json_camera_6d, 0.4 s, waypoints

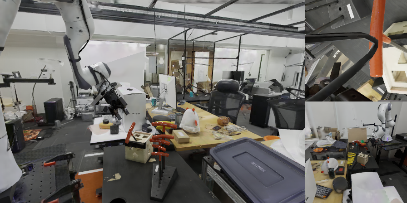R -165 92 855, 55 84 0, -60 40 69, 86. Camera 562, 0 -98 -20
{"arm": {"position": [-0.165, 0.092, 0.855], "rotation": [-0.581, 0.376, -0.722, -0.603, 0.396, 0.692], "gripper": 0.086}}

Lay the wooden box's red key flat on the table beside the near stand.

{"arm": {"position": [-0.162, 0.091, 0.857], "rotation": [-0.583, 0.380, -0.718, -0.599, 0.396, 0.696], "gripper": 0.086}}
